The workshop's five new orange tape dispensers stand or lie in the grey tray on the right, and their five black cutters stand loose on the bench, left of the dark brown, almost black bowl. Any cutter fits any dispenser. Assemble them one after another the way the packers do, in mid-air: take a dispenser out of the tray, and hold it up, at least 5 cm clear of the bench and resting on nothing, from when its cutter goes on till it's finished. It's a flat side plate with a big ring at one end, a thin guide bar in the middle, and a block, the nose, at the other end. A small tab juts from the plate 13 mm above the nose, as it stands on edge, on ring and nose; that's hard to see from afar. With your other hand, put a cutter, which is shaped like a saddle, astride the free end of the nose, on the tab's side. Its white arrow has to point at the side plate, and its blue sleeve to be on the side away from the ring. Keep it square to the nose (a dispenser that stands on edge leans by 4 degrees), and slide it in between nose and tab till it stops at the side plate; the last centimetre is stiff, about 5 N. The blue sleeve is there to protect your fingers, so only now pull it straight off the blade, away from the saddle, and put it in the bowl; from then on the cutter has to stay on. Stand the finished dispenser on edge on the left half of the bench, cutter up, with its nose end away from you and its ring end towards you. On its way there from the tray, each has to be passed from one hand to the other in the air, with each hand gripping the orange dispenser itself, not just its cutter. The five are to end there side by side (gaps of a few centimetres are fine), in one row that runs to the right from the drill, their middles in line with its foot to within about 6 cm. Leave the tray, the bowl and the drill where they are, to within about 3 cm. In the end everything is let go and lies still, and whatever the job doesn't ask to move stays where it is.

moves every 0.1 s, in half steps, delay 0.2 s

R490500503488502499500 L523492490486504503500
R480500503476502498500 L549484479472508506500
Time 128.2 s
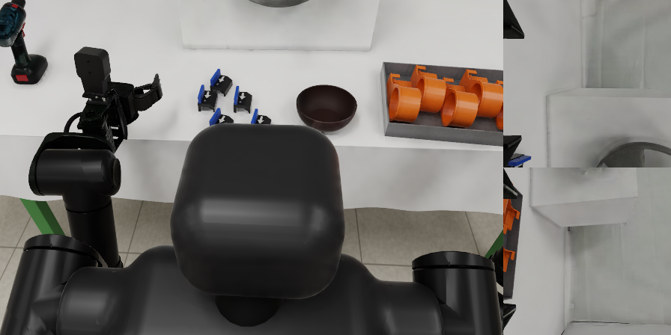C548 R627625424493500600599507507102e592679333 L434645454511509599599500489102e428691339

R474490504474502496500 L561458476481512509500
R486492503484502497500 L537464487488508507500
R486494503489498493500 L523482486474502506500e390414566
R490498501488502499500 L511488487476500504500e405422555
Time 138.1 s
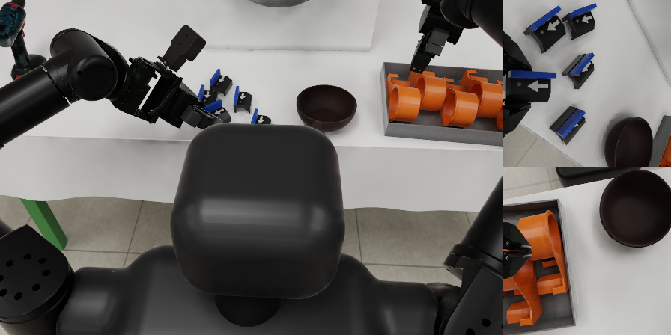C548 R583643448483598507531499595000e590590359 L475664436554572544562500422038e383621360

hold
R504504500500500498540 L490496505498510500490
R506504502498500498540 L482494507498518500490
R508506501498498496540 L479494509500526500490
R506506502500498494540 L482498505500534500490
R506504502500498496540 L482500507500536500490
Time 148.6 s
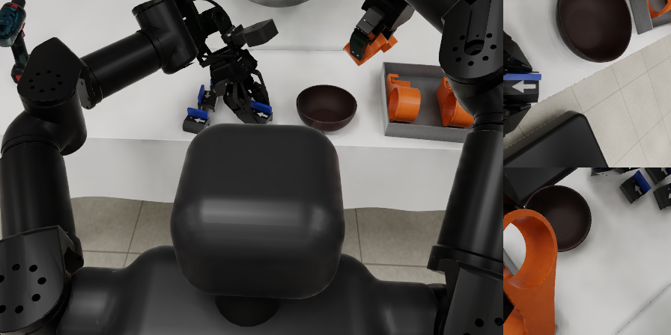C548 R554634450477596514570506571075e569586365 L501664434551581470449500414038e422614381

R452496497503516514490 L500528502
R452496497503516514490 L500514502500498500514
R450496497505518514490 L500506502500498500514
R448498498505518514490 L500502500500500500512
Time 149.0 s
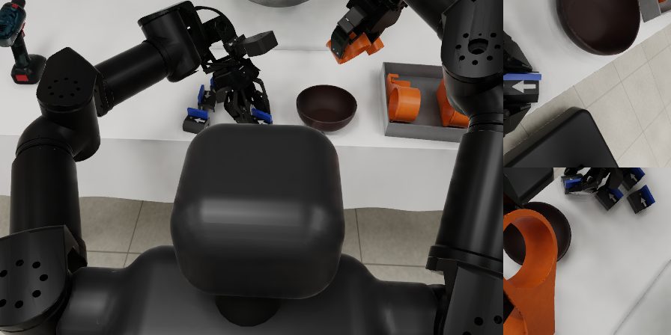C548 R545633450471594520578511562075e567586366 L501670434549581467444500417039e426618382

R448496496503516516490 L498502500500500500505
R452498495503516518490 L492474507
R450498495503516518490 L487446511
R454498497503518516490 L487428517
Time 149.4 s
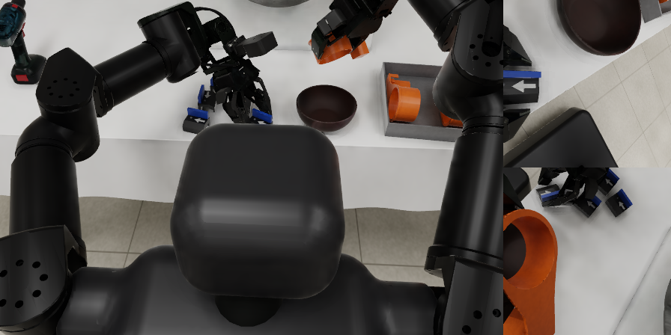C548 R535633449467591527584515551075e567589367 L500669434549581466444499417051e426618382

R454498497503518516490 L487428515504498498500
R452500495501518518490 L491432515515490491518
R452500497501520518490 L495434512525484484518
R460502495501516514490e553510486 L496436506529484482513
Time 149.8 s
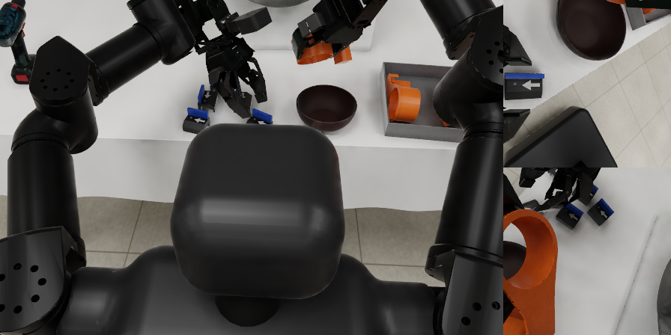C548 R525634449463586534588522541075e571593368 L498657437551581469445502416054e424613381

R469506492501512510490e545498483 L500442502529486482500e424492471
R482504495502510506490 L498444502529486482500e428500471
R484506495502508506490 L500444502531484480500
R486504497500508504490 L500446502531484482500
